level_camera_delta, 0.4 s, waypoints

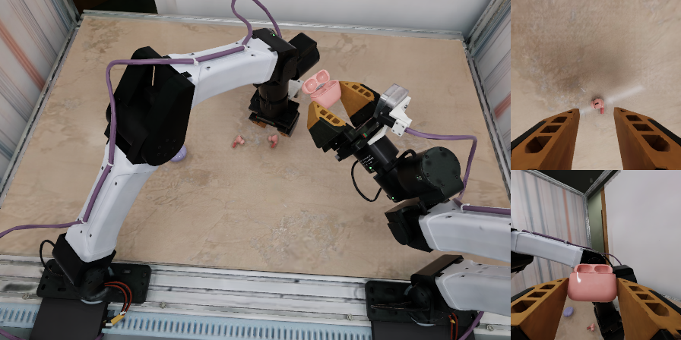R 124 438 374, -65 -33 68, 69 12 71, 60. L 55 670 484, 7 99 9, 89 -2 -46, 39. Camera 716, 2 87 48, 100 -2 0

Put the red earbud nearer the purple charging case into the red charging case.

R500500500500500500496 L501531495495501505501
